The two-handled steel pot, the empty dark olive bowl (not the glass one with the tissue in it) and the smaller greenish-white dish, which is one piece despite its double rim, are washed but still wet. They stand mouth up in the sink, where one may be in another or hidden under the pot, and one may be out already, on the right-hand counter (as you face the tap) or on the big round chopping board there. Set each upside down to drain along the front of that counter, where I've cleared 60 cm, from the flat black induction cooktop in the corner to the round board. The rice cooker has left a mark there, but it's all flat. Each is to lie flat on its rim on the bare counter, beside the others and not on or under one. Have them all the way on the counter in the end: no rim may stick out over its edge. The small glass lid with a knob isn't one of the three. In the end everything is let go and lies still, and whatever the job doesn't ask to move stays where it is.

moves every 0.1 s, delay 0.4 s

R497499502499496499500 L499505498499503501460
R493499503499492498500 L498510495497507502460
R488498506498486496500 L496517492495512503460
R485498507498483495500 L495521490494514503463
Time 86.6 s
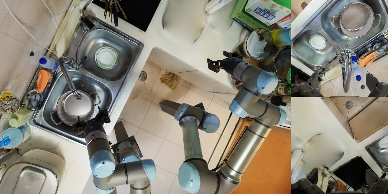C603 R633738271482589543408500461088 L485734209480588543408499460088

R481496510497478493500 L493529487493518504477
R478496511497475492500 L492532485492521505489
R475496513497472491500 L490537483491524506500
R474497514497470491500 L489540482491526505500
R473497514497469491500 L488543480491527505500
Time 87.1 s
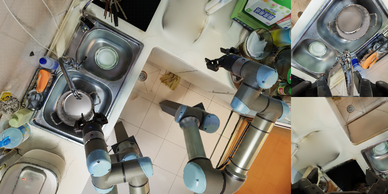C603 R629737274479591537417503445088 L483741206483590540403493475042

R473497514497469491500 L488543479491527505500
R472498514497469491500 L488543479491527505500
R472498515497469490500 L487543479491527505500
R472499515497469490500 L487544479491528504500
R472499514497469491500 L487545478491528504500
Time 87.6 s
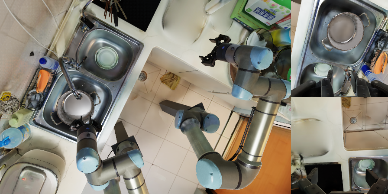C603 R618736280478595523450509414088 L479759198490594533402484516036

R472500514497469491500 L486547477491529503500
R471499514498469491500 L485548477491529503500
R472500514498471491500 L485550477491529503500
R474500513498472492500 L485551477492529503500
R478500511498476493500 L485556476492529502500
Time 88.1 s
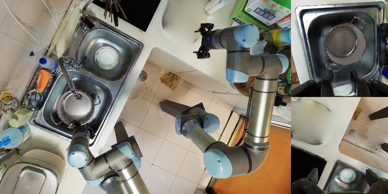C603 R605735286485598509499509400088 L473779188496597522420483558036

R480500509498478494500 L485559477492529502500
R485500507498484495500 L487562481493524502500
R488500506499487496500 L489561485494520501500
R494500503500493498500 L493555493496511500500
R497500501500497499500 L496548498498505500500
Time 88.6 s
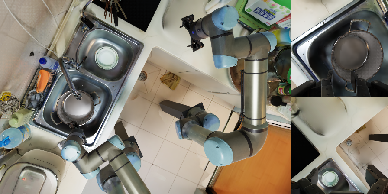C603 R593735292496600502542503409088 L466803177499600510456491589036

L499537501
L500530499
L500516500
L500506500
hold
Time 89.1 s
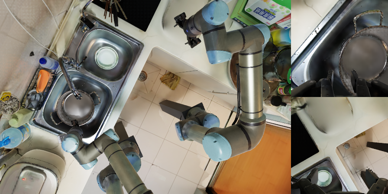C603 R589735294500600500555500416088 L462828173499600503477497597036

hold
hold
hold
L499508501
L500516501
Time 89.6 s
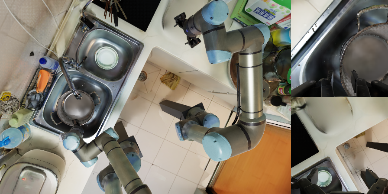C603 R589735294500600500555500416088 L463833173500600503477497597036

L500528500
L501532500
L501534500
L501531500
L500526500
L500523500
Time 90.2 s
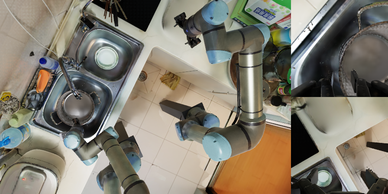C603 R589735294500600500555500416088 L462839173499600504477496597036

L500517500
L501514500
L501507500500500500464
L501504499500500500464
L500501499500500500464
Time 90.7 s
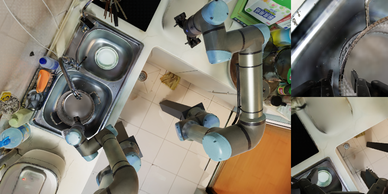C603 R589735294500600500555500416088 L462852174499600504477496597036

L500501499500500500479
L500501499500500500493
L500500499500500500493
L500500500500500500493
hold
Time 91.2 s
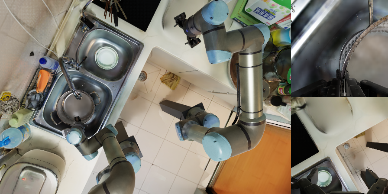C603 R589735294500600500555500416088 L462854174499600504477496597007

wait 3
L500496500
L500492500
L500485500
L499481501
L499480501
L499482501
L499489501
L499495501
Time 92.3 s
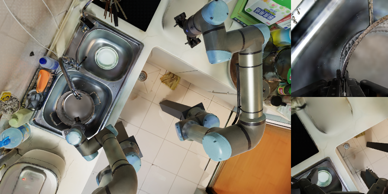C603 R589735294500600500555500416088 L463851173499600503477497597007

hold
hold
hold
L499489501
L499479501
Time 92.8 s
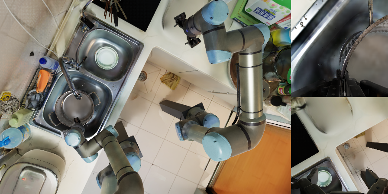C603 R589735294500600500555500416088 L463846173499600503477497597007

L504463505501501499493
L509456508503501499493
L523449522507503497493
L533449532509504495493
L546456546511507493493
L551463550511507493493
L557476556510508495493
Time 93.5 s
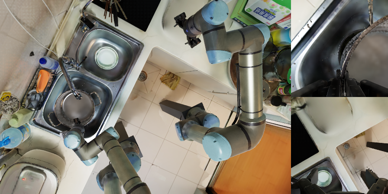C603 R589735294500600500555500416088 L465833175501600505478495597007

L558482557508508496493
L557488560508508500493
L556488559509508502493
L552486563512506508493
L550485564514504511493
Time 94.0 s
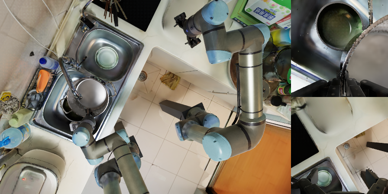C603 R589735294500600500555500416088 L486816196511597520487482597007

L542482567518500517493
L537482568521498520493
L522481563522494524493
L512482558522492524493
L500482549521489525493
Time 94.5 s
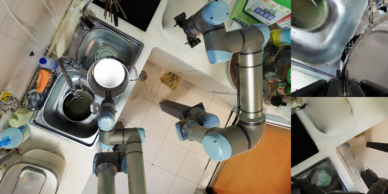C603 R589735294500600500555500416088 L510810224504593536499464593007

L496484545520489524493
L491483537519487525493
L490483534519487525493
L491482528518487526493
L491483525517487526493
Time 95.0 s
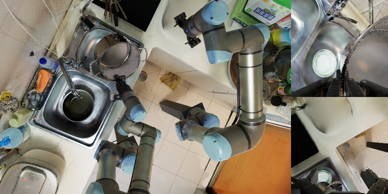C603 R589735294500600500555500416088 L518802251467571562509436577007

L493483520517487527493
L495484517516487527493
L499484513515487528493
L501483511514487528492
L507485508513487529492
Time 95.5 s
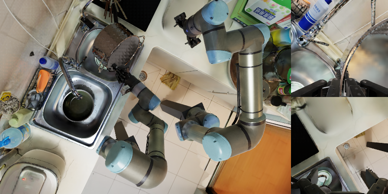C603 R589735294500600500555500416088 L514795265432531567524423560008

L511487505511486529492
L520490503510486529492
L525491502509485529492
L536494499508485530492
L542496496506485531492
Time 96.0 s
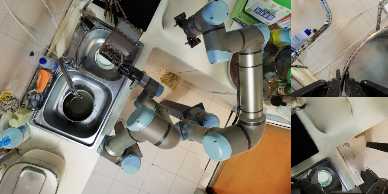C603 R589735294500600500555500416088 L514788271417482553547427550009

L553500492504485531492
L558502491503484530492
L565505490502484530492
L567507490502484530492
L570510491501483529492
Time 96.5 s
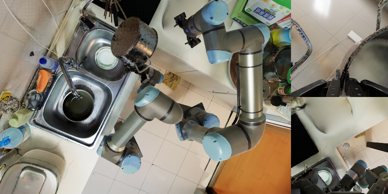C603 R589735294500600500555500416088 L529785271427439529565448555008

L571512492501482529492
L573518495500482529492
L573523497500482529492
L568533501500483526492
L563541504501484524492
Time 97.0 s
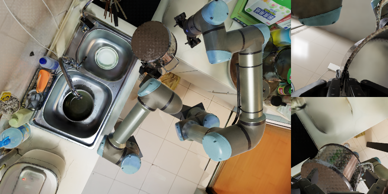C603 R589735294500600500555500416088 L558787266458410511566478571008

L545547507501489516493
L530548508501493510493
L512540507500497504493
L506533506
L501518503
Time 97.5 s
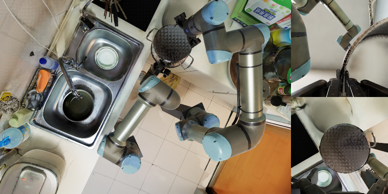C603 R589735294500600500555500416088 L589801266496400504549502587008

L501508501
hold
hold
hold
hold
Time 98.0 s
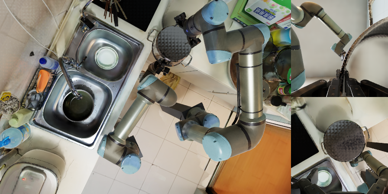C603 R589735294500600500555500416088 L595816269502400504545505589008

L502506502502501502493
L503513505505502504493
L503522507506502506493
L503526507506501506493
L503525506503500504493
L502521505
L501516503
L500512502
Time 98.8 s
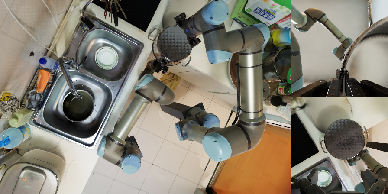C603 R589735294500600500555500416088 L596821270507400498546502589008

L500507501500500500516
L499503501500500500516
L499502501500500500516
L499502501500500500508
hold
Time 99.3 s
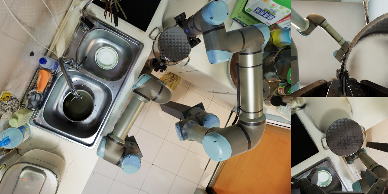C603 R589735294500600500555500416088 L597829272510401496546501589007

hold
hold
hold
hold
hold
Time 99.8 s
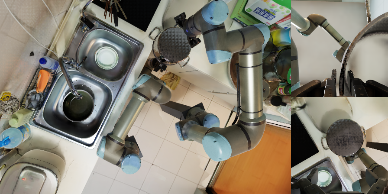C603 R589735294500600500555500416088 L596829272510401495546500589023

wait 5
L500508500
L499517501
L497531502
L496538502
L484535489498503494500
L473526477497506488500
L459492469497510481500
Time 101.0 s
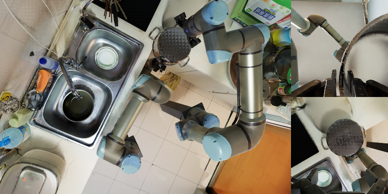C603 R589735294500600500555500416088 L596833272510401496546501589023

L454466469497512478500
L452441477497513475508
L455436484497512475508
L456433498497512475508
L456434505498512475500
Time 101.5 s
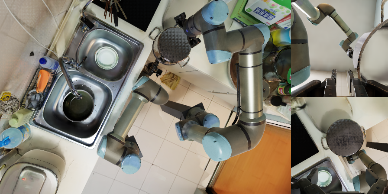C603 R589735294500600500555500416088 L585842265493400499553496585023

L453440517497513474500
L449445523497513473500
L443457531496514472500
L438465534495514472500
L437479536494514472500
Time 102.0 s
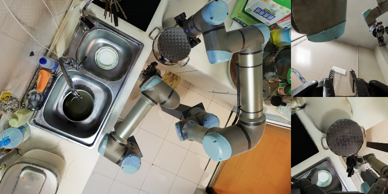C603 R589735294500600500555500416088 L564814261456411509563476574031

L439487535493514471500
L445499533493513470500
L449505530493512470500
R497508498 L457512526493510470500
R495516495501500498500 L461515522493509470500
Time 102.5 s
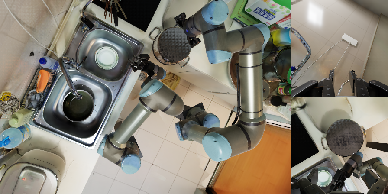C603 R589735294500600500555500416088 L537798276426439528563454563031

R491528490501500497500 L469520516493507469500
R490533487502500496500 L472523511493506469500
R488544484502501496500 L480526506492504469500
R487549482503501495500 L483526502492502468500
R486558479503501495500 L490526496492499468500
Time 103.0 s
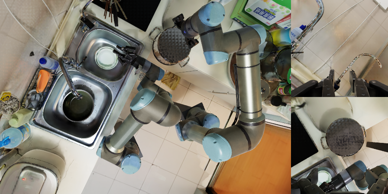C603 R588739293501600500555499416088 L516802288413483547546434560031

R485561478504501495500 L494528494492499469500
R487566479504501495500 L499527489491497469500
R488566480504501495500 L501527486491496469500
R493564484503500496500 L506526483491495469500
R495561488502500497500 L508525481491494469500
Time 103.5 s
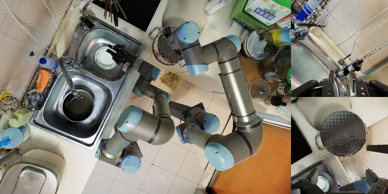C603 R582761285509600504554499416088 L508815290419532550513428568031

R500553495 L512525479490493469500
R501547499 L513524477490493470500
R503536502 L516525475490492471500
R504529502 L517526474489492471500
R503515501 L518533475489492472500
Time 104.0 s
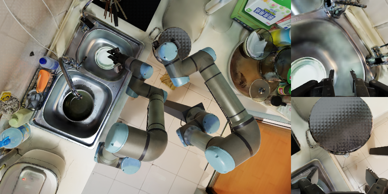C603 R578790278515599509553500415088 L509828283443573536474442577031

R502507500 L518539476490492473500
L512546485493494482500
L506547493496497490500
L501541500
L499532500
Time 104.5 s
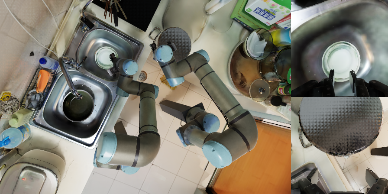C603 R579803278515598509553500415088 L517841271479596516445475579031

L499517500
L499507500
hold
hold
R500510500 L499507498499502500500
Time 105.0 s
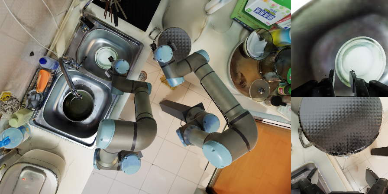C603 R579804278515598509553500415088 L519859268491599511439486578031

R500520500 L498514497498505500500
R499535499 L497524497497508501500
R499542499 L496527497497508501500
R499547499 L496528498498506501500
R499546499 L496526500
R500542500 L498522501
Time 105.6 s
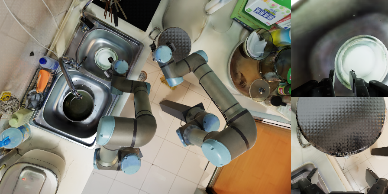C603 R579808278515598509553500415088 L518863268492599509442488580031

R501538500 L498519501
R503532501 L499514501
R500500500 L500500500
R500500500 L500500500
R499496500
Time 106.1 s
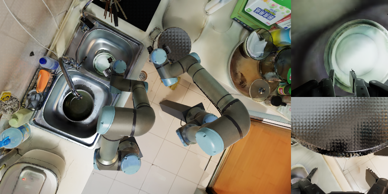C603 R579828278515598509553500415088 L517875267491599508447489584031

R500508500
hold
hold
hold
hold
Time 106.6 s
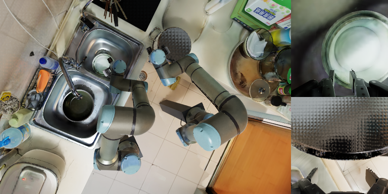C603 R579833278515598509553499415088 L517875267491599507447489584031

hold
hold
R499508500 L500493500
R498516499 L500485500
R504518502 L499473500500503500500
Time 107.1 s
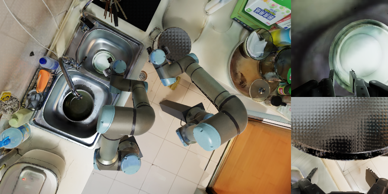C603 R579833278515598509553499415088 L517875267491599508448489584031

R510513505 L499466501500507500500
R514506508 L498468501498515501500
R512502507 L498474501497520502500
R511499507 L498484501496526502500
R511498507 L499488501497528502500
R512498508 L499495501496530502500
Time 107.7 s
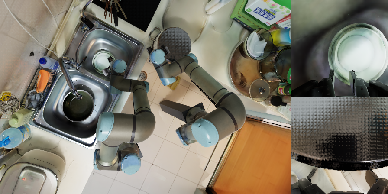C603 R581838279515598509553500415088 L516865268491599508453489587031

R513498508 L500498501496530502500
R515498510 L500502501496531502500
R517498510 L500505500496531502500
R519498512 L500507501495530502500
R520498513 L501507502495530502500
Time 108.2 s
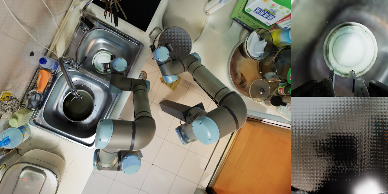C603 R586838283515598509553499415088 L516859268491599506493494600031

R522499515 L501508503495530502500
R524499515 L502509503495531502500
R526499516 L502509504494530502500
R527499517 L503509505494530502500
R529499519 L504508508494530502500
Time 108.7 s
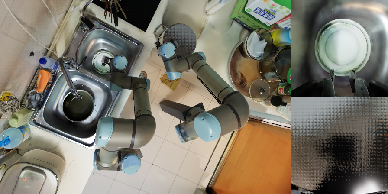C603 R594837288515598509553499415088 L516861268490599503540501592031

R530499520 L506508510494530502500
R531500520 L507507512494529503500
R531500520 L508507512494527503500
R531500519 L508506512494523502500
R531500519 L508505512494519502500
